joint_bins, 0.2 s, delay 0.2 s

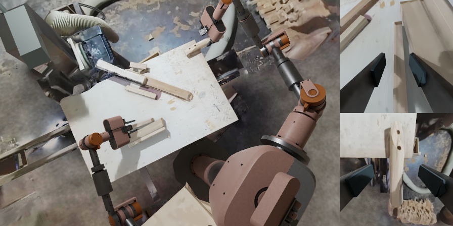R joints 147 -49 -100 -73 50 123 -60, 502 -540 152, 8 16 -98, 88 -48 -1, 77. L joints -146 -94 139 -48 -77 85 94, 553 43 98, -28 -59 -76, -79 59 -17, 40. Camera 339 37 1275, 8 -13 -99, -83 -56 0

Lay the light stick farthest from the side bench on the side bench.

128 128 128 128 128 128 128 254 129 129 131 128 124 125 130 0
